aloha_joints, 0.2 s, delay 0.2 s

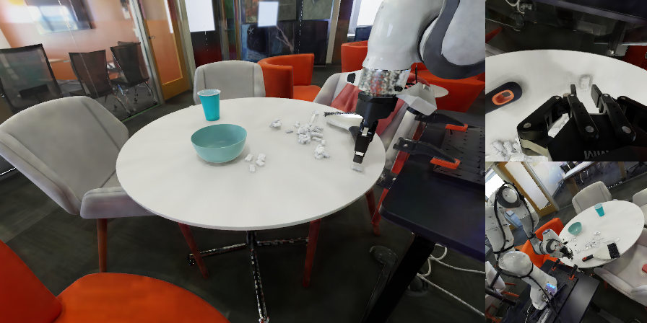R joints 11 27 -1 -166 -6 194 5, 297 61 39, 1 1 -100, -16 99 1, 30. Camera 175 616 347, 60 -59 -54, -73 -68 -6
[0.193, 0.476, -0.024, -2.895, -0.101, 3.390, 0.089, 0.34]

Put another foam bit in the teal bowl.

[0.223, 0.550, -0.026, -2.867, -0.085, 3.436, 0.100, 0.34]
